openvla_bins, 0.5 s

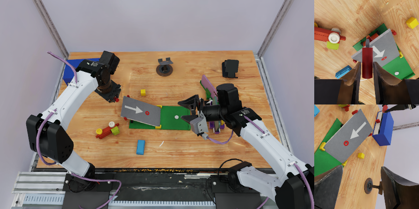R 94 26 837, -93 11 34, -26 -86 -44, 59. L -182 -29 919, -12 20 97, 61 -76 23, 15. Camera 958, -2 -52 -85

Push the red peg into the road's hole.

128 128 128 128 128 128 167 183 110 126 105 138 65 0
